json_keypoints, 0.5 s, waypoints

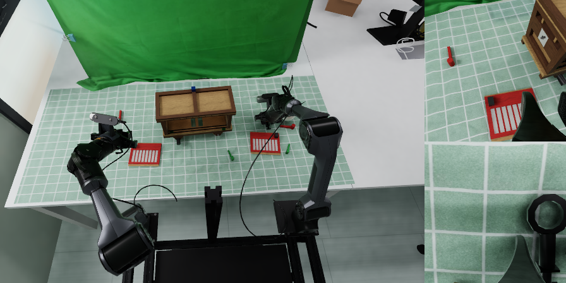R 430 -240 17, 22 3 -98, 9 -100 -1, 38. L 262 318 239, 72 -18 -67, -24 -97 0, 26. Camera -170 45 951, 48 -3 -88, -5 -100 1
{"right": {"points": [404.0, -243.4, 134.1, 427.6, -211.0, 17.3, 433.0, -269.1, 16.9]}, "left": {"points": [175.2, 339.4, 319.8, 256.1, 295.5, 239.4, 267.3, 340.5, 239.5]}}

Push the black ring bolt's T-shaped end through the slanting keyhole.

{"right": {"points": [403.9, -243.4, 147.0, 429.3, -230.1, 30.0, 431.2, -250.1, 29.9]}, "left": {"points": [175.2, 339.3, 319.7, 255.9, 294.9, 239.2, 267.3, 341.0, 239.2]}}
